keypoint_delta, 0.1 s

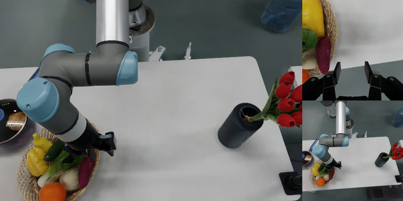R -138 693 191, 26 96 -11, 96 -25 10, 54. Camera 858, 1 88 47, 100 -1 0

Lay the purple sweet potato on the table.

R443529474472500536474515502
